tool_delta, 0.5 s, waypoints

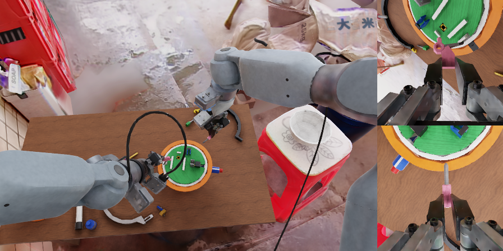R 79 778 409, -7 99 -13, -64 6 77, 9. L -87 747 307, 30 80 53, -70 56 -44, 14. Camera 1381, 0 87 50, 100 0 0

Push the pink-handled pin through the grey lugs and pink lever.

R534508504507504432491 L530463518489483564486
